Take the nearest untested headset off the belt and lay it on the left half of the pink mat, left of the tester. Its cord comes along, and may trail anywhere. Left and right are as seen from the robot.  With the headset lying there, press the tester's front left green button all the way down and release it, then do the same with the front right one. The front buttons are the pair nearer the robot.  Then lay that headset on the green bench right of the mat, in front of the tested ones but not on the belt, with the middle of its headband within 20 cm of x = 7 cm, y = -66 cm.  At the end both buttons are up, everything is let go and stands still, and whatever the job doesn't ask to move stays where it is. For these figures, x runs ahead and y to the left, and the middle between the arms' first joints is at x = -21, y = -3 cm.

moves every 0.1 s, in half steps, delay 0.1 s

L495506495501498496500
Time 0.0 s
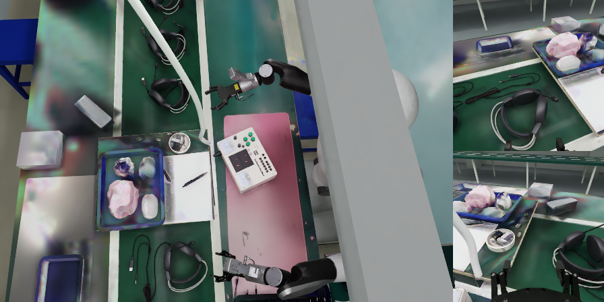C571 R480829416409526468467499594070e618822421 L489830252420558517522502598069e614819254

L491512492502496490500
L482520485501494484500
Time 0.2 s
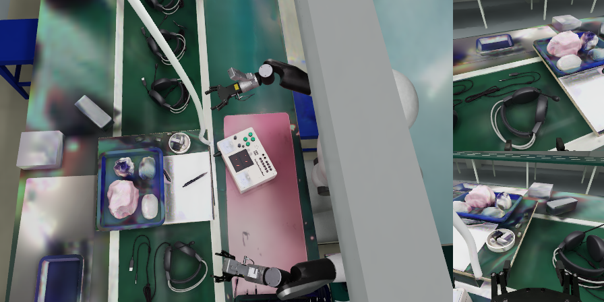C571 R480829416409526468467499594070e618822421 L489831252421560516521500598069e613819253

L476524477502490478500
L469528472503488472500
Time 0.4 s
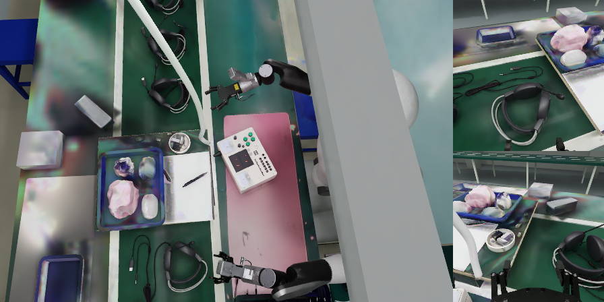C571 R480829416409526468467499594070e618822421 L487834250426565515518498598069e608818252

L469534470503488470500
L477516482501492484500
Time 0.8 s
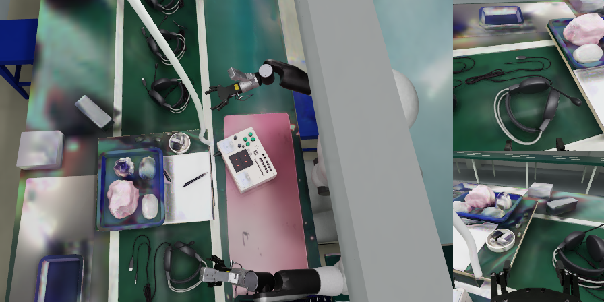C571 R480829416409526468467499594070e618822421 L482838247434574513511492599069e599809240

L470544452501484462500e415400430
L465540445501484462500e405406454
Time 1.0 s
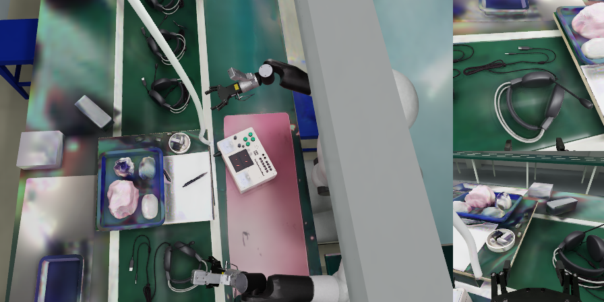C571 R480829416409526468467499594070e618822421 L480843246443582513506489599069e593801232

L465528447500486469500
L468518464500488476500
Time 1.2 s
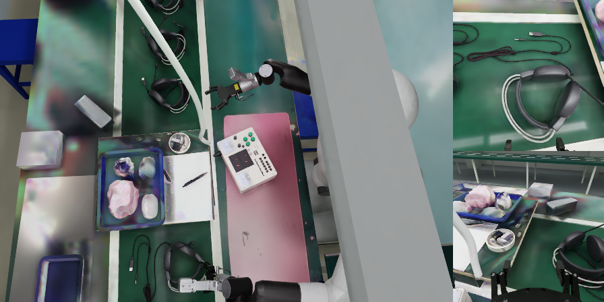C571 R480829416409526468467499594070e618822421 L477848241455588511499487599069e584792228

L476514477501490482500e437448501
L479510482499494486500
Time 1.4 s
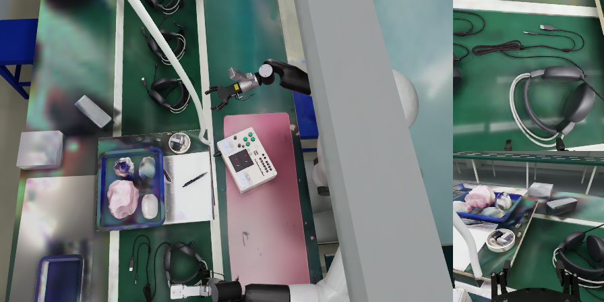C571 R480829416409526468467499594070e618822421 L474850238462592510493486599069e577787228

L483512483498494487500
L485510493502496490500
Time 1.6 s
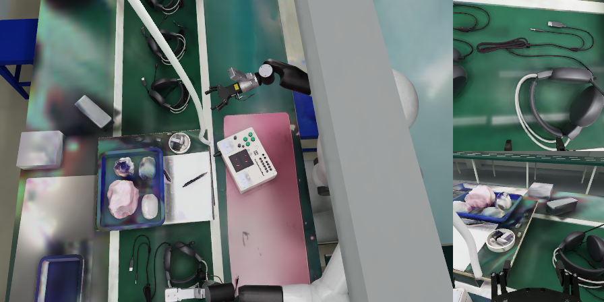C571 R480829416409526468467499594070e618822421 L473852235467594508490488599069e572783229

L489508494502498490500e466470508
L491506492501496492500
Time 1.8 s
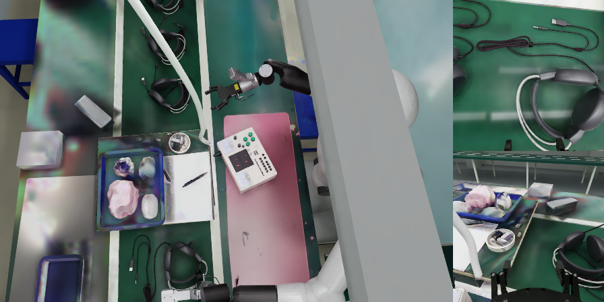C571 R480829416409526468467499594070e618822421 L472853235470595509488487598069e568781230

L492500497
L494504499501500496500
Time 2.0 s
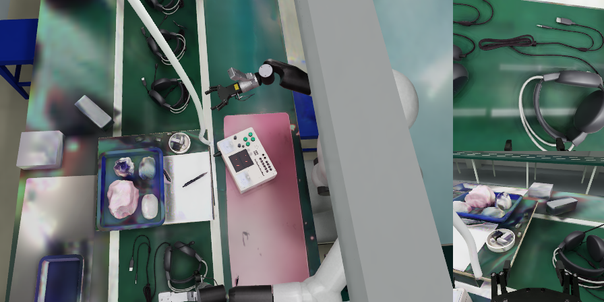C571 R480829416409526468467499594070e618822421 L471854234472596509487487598069e565779231

L492508497501498494500e474476509
L491508492499496494500
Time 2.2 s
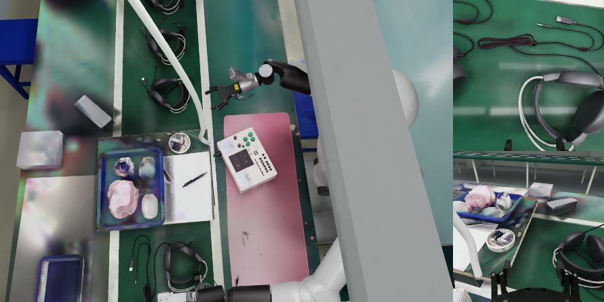C571 R480829416409526468467499594070e618822421 L470854234474596510486486598069e564778232

L493502495
hold
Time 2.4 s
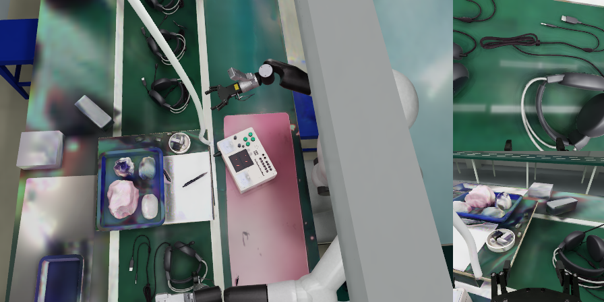C571 R480829416409526468467499594070e618822421 L470855233475597509484487598069e562776233

hold
hold
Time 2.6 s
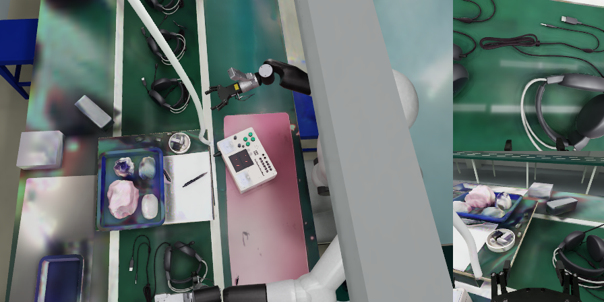C571 R480829416409526468467499594070e618822421 L469855233475597509484487598069e561776233

hold
L494504501499500504500
L488510500498498510500
L482518501497496518500
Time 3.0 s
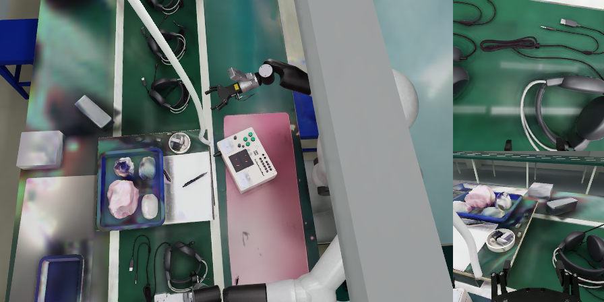C571 R480829416409526468467499594070e618822421 L468855233473596508484487598069e562776233

L478524500498494524500
L473532501497494526500e523512488
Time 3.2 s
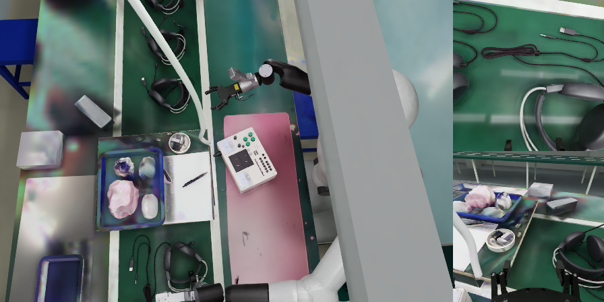C571 R480829416409526468467499594070e618822421 L465857233465593506484487598069e564778232

L470536499495492526500e518516493
L472546499495496517500
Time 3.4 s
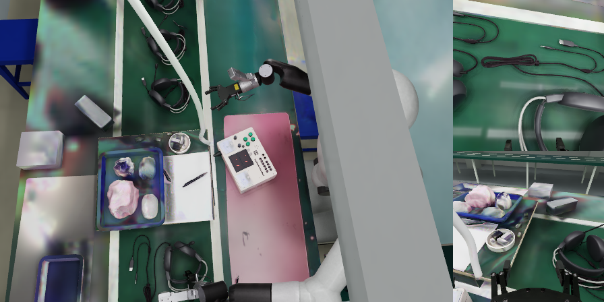C571 R480829416409526468467499594070e618822421 L461860233455589504482487597069e565779231

L471556503498498510500
L477550506
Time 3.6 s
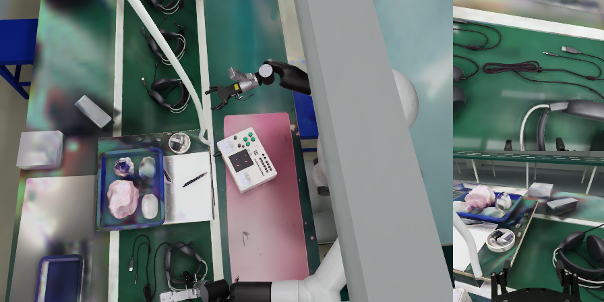C571 R480829416409526468467499594070e618822421 L458864233450586502482487597069e565782233

L483540505
L489520502500500500460
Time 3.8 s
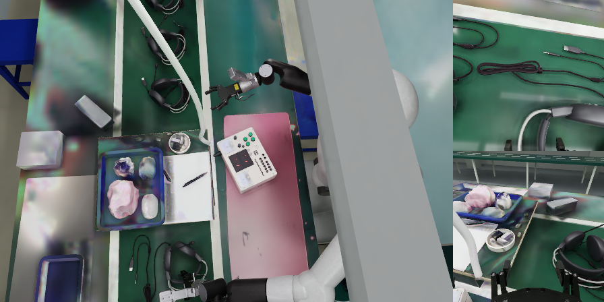C571 R480829416409526468467499594070e618822421 L455869233449586502482487597069e562783236

L495504503500500500460
L498498498500500502460
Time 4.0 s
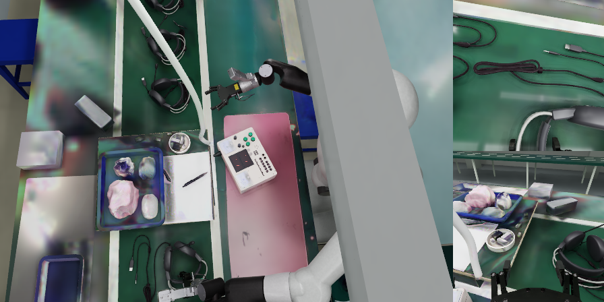C571 R480829416409526468467499594070e618822421 L455871234449586502482487597051e560784238

L500498500500500502460
L500500500500500500460
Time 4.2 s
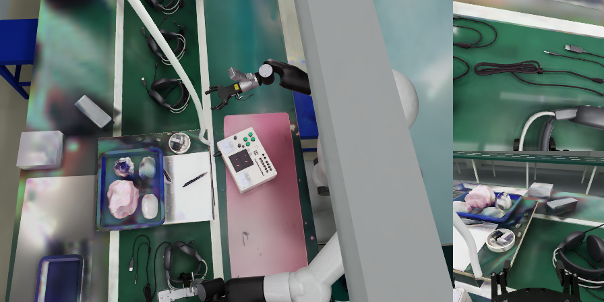C571 R480829416409526468467499594070e618822421 L455871234449586502482487597045e561784238

L498500498500500500460
L502488500
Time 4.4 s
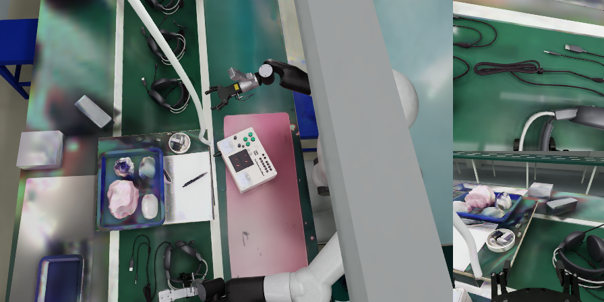C571 R480829416409526468467499594070e618822421 L455871234449586502482487597045e561784238

L504476503
L511460504
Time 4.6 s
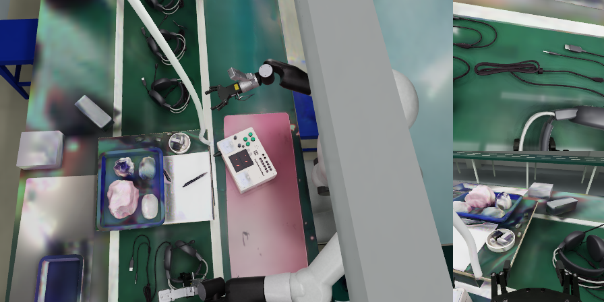C571 R480829416409526468467499594070e618822421 L455870234449586502482488598045e561784237

L517448507
L524448511
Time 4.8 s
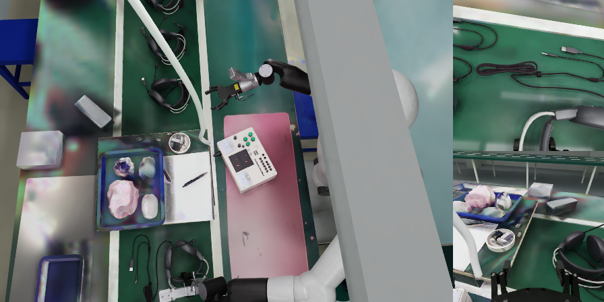C571 R480829416409526468467499594070e618822421 L456865234449586501482488597045e564782234

L530452514
L526466511
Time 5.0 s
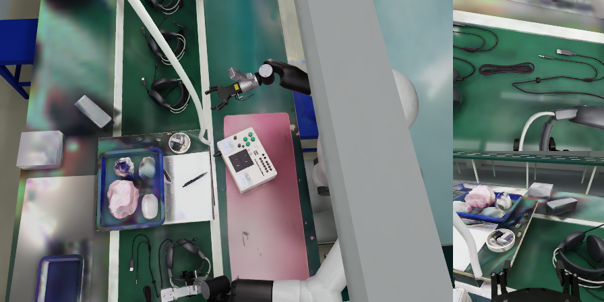C571 R480829416409526468467499594070e618822421 L459860236449586501482487597045e567781230

L519474508e525502486
L509486506e513506494
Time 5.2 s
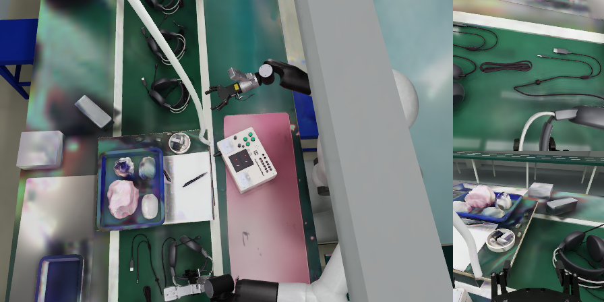C571 R480829416409526468467499594070e618822421 L462857237449586501482488598045e570780228

L504496503
hold
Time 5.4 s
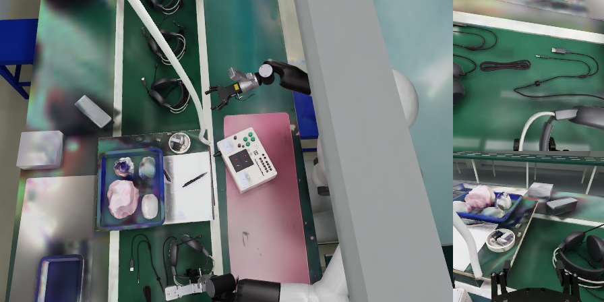C571 R480829416409526468467499594070e618822421 L462856237449586502482487597045e572781228

hold
L515498507500496500490
